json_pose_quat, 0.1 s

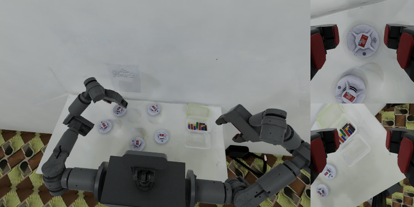R 346 -423 286, 30 0 -95, -65 -73 -21, 106. L 574 281 94, 32 -10 -94, -29 -96 1, 106. Camera -135 -40 1271, 53 4 -85, 9 -100 1
{"right": {"position": [0.346, -0.423, 0.286], "rotation": [0.057, -0.919, 0.365, -0.139], "gripper": 0.106}, "left": {"position": [0.574, 0.281, 0.094], "rotation": [0.028, 0.974, -0.143, 0.171], "gripper": 0.106}}

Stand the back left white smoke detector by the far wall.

{"right": {"position": [0.346, -0.422, 0.286], "rotation": [0.057, -0.919, 0.365, -0.140]}, "left": {"position": [0.573, 0.279, 0.093], "rotation": [0.029, 0.975, -0.142, 0.169]}}
